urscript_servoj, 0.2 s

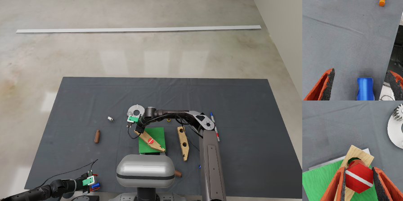R joints 38 172 -83 -9 -70 15, 443 64 191, 9 34 -94, 96 -28 -1, 32. L joints 19 81 -37 29 14 31, 143 322 78, 18 -59 -79, -96 -29 -1, 63. Camera 52 -24 1212, 50 1 -87, -1 -100 -2
servoj([0.6655, 2.9960, -1.4518, -0.1574, -1.2191, 0.2570]) # right
rq_move(173) # right
servoj([0.3248, 1.4135, -0.6483, 0.4982, 0.2514, 0.5328]) # left
rq_move(92) # left

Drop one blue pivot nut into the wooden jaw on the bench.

servoj([0.6691, 2.9857, -1.4430, -0.1547, -1.2227, 0.2569]) # right
rq_move(255) # right
servoj([0.3251, 1.4017, -0.6482, 0.4857, 0.2594, 0.5460]) # left
